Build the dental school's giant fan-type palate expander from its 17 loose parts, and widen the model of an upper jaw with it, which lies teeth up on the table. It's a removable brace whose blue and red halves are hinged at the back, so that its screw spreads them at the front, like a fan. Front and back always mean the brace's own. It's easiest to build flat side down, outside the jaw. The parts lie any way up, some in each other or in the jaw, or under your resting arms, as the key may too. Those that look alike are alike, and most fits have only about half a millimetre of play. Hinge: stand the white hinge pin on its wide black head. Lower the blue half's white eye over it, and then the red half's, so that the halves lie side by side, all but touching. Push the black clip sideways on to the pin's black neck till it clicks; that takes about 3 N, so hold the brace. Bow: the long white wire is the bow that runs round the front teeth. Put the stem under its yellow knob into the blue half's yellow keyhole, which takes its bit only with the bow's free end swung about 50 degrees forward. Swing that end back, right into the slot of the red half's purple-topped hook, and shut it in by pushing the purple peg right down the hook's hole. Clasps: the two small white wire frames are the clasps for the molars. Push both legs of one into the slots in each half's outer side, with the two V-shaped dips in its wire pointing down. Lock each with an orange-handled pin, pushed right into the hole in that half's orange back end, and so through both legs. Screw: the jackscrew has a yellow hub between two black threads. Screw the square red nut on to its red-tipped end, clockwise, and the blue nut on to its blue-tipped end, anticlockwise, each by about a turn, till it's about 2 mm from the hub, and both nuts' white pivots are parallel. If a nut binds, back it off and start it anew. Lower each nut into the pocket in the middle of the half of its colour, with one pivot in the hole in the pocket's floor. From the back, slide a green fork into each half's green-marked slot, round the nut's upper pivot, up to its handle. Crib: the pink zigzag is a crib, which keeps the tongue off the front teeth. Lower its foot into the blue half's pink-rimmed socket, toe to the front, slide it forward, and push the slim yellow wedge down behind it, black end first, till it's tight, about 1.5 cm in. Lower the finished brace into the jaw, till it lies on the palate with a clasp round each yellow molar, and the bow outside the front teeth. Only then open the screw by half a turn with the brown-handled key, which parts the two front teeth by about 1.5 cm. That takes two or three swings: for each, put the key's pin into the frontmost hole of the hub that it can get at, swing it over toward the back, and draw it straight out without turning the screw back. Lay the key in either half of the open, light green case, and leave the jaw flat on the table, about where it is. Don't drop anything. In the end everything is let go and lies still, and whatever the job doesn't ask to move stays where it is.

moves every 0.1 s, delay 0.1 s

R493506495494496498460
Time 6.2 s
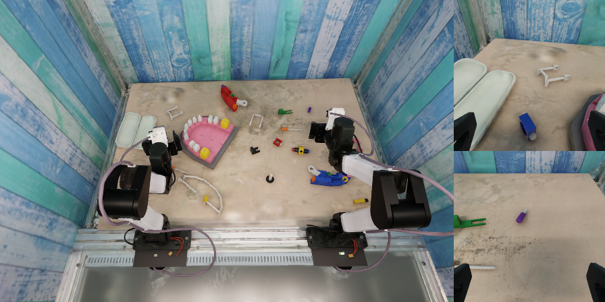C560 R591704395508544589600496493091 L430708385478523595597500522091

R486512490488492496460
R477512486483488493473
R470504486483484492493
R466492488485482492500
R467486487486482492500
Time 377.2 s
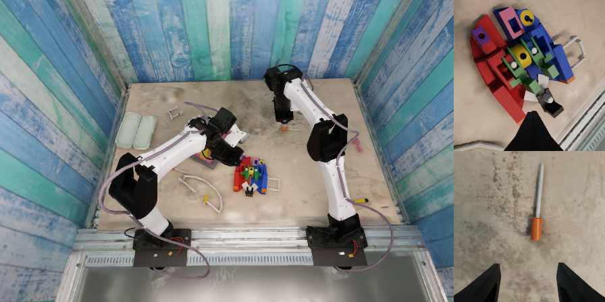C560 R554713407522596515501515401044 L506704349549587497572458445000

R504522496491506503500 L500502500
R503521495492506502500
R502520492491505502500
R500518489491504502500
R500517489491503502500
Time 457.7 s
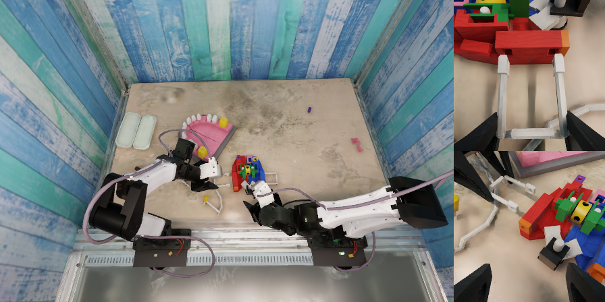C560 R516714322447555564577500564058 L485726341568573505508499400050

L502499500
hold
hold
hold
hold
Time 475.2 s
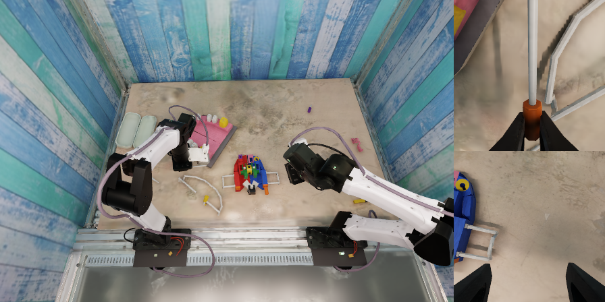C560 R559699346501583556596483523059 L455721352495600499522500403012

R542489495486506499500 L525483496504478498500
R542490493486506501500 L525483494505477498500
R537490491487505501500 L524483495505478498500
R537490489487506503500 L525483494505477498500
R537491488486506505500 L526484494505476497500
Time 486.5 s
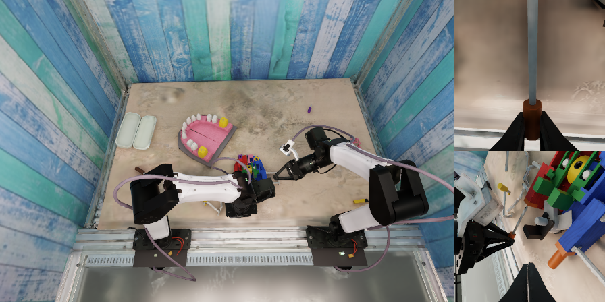C560 R536710338415550483536579550000 L507728312501600502599499510012

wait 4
L500500502
L500500504
L500500506
L501500507
L501500508
L500500509
L501500510
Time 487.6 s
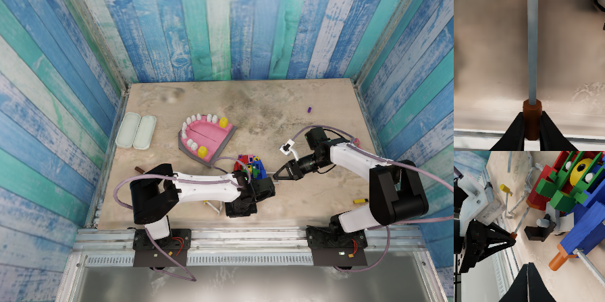C560 R536710338415549483535579550000 L506728313501600502599499511012

L501500510
L502500510
L502500510
L502500510
L502500509
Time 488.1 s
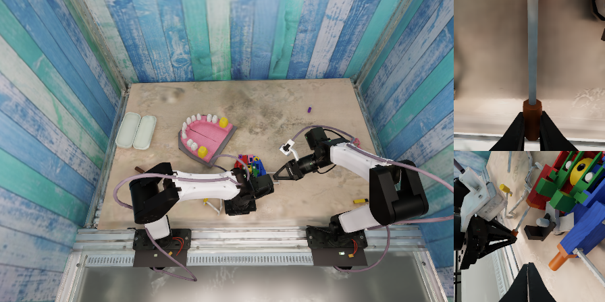C560 R536710338415549483535579550000 L506728314501600501599499510012

L503500508
L503500508
L503500508
L503500507
L503500506
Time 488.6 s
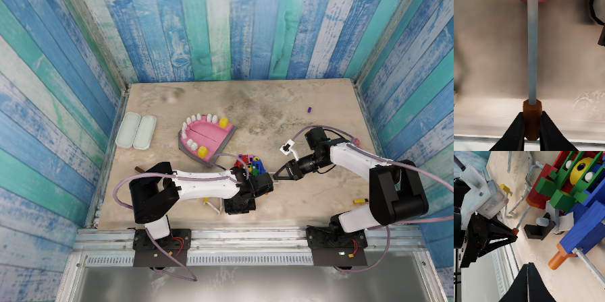C560 R536710338415549483535579550000 L506728315501600501599498510012

L503500504
L502500503
L501500501
hold
hold
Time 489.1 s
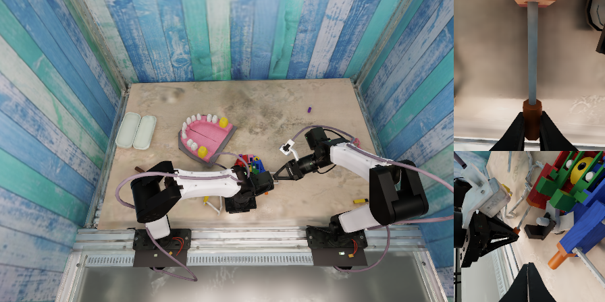C560 R536710338415549483535579550000 L506729316501600501599499511012

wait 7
R499500503494502495500
R498501506489505491500
R494498514485507487500
R490493521483509485500
R488491524483510484500
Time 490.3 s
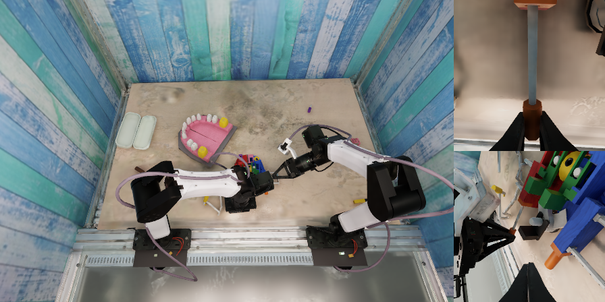C560 R535711342419556481545580540000 L506729316501600502599499510012

R488493523482511483500
R488495521481512482500
R488496521481512482500
R487497520482513482500
R487498520483513481500
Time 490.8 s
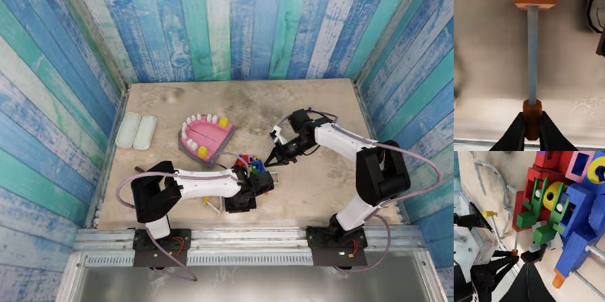C560 R528709352429567479564574519000 L506729316501600502599499510012

R487499519484514481500
R488500520485515481500
R488503519485516480500
R488504519486516480500
R487506519487517480500
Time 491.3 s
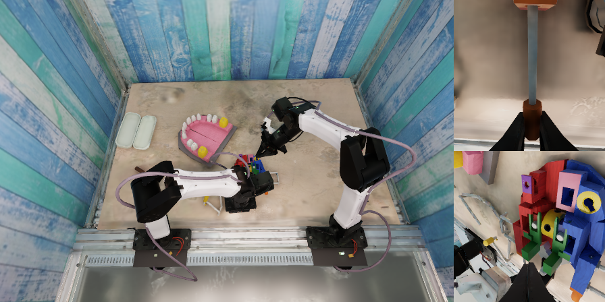C560 R521710361440577478579561497000 L506729316501600502599499510012

R488507518488518480500
R488509517489518480500
R488510517490519479500
R488512517491519480500
R489513516492520480500
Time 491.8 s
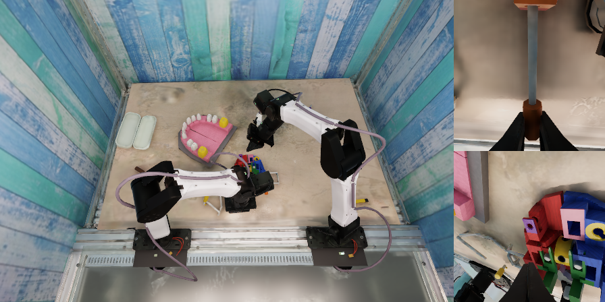C560 R512715371454587480588540473000 L506729316501600502599499510012

R496509509494515484500
R497508508495513486500
R497507507496511488500
R494507510498509490500
R495507506498507491500
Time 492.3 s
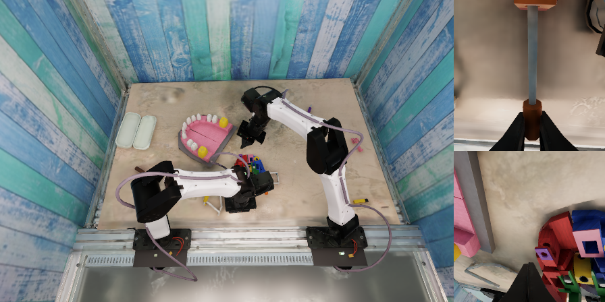C560 R508718375461591483587530460000 L506729316501600502599499510012

R498508502498505493500
R500507501499503494500
R501508500499502495500
R500509501500501496500
R498510502500501497500
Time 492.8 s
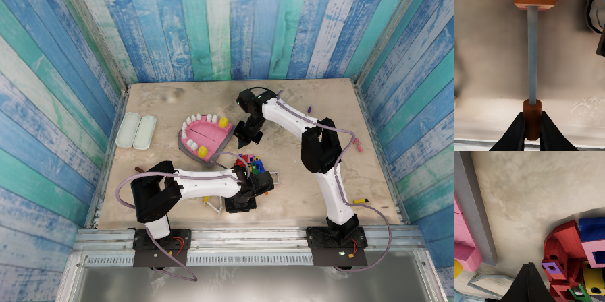C560 R507721376464592482586525457000 L506729316501600502599499510012

R498510502501500497500
R498508502
R498506503
R499505503
R499505503
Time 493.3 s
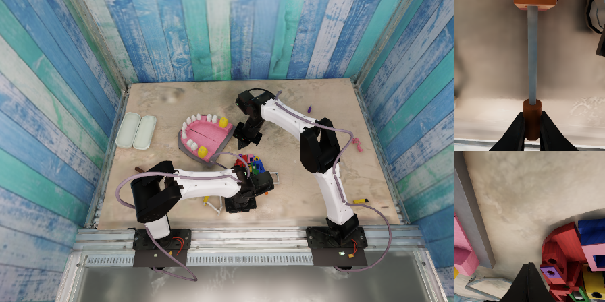C560 R507722375465592482587524457000 L506729316501600502599499510012

R499505503
R499504503
R499502503
R499499503
R499497503
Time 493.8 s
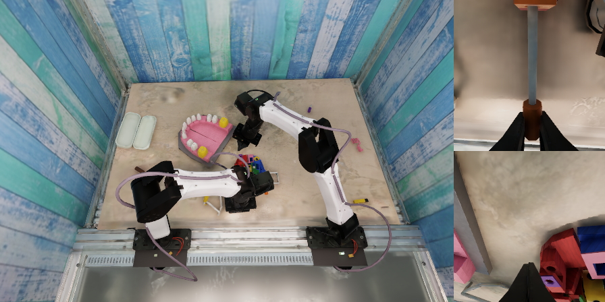C560 R507724375467593482587523457000 L506729316501600502599499510012

R498497502
R499497501
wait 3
R499505502500501501500
R498510504501501502500
R499511504
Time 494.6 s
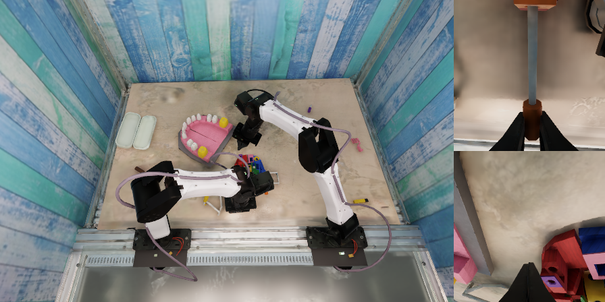C560 R506724376466593484587524457000 L506729316501600502599499510012

R501515501
R504518497
R506520495497501499500
R506519495497501499500
R505515494497501499500
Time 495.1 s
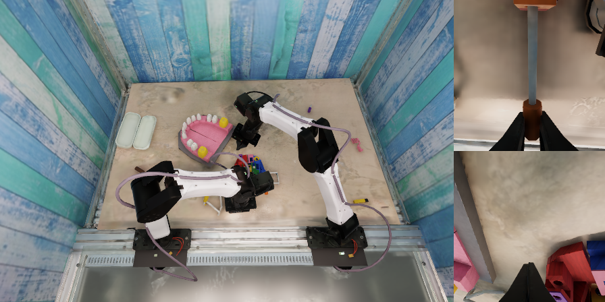C560 R506727377465593485587526457000 L506729316501600502599499510012

R505512491497500499500
R505511489496500498500
R505509489496500498500
R504506491497500499500
R504506492
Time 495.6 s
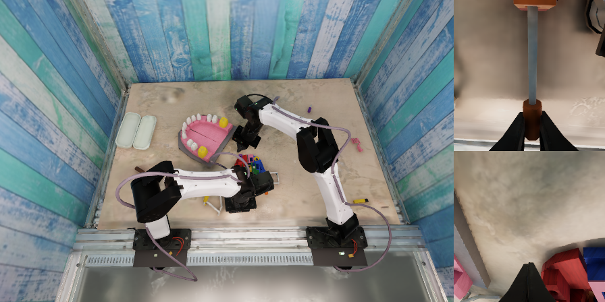C560 R506729376466593484587524456000 L506729316501600502599499510012

R504506492
R504504493
R504504493
R502502494
R501499497
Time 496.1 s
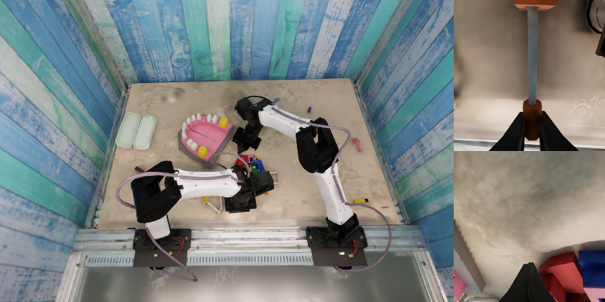C560 R507731375467593483587523456000 L506729316501600502599499510012

R500497499
R499497499
R499497499
R499497499
R499496499
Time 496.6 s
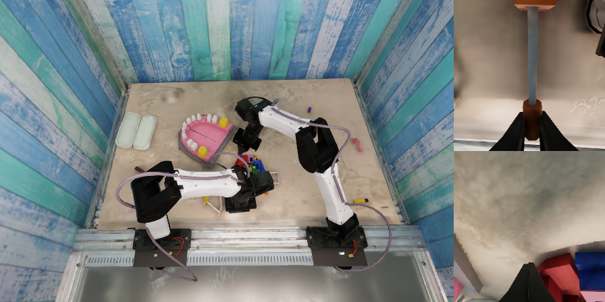C560 R507732375467593483587523456000 L506729316501600502599499510012

R499496499
R499496499
R499496499
R499496499
R500497497 L500499503501501500500
R501498496499500500500 L500499506
R502499494498500499500 L499499509503502500500
R502500493497499499500 L499498511503502500500
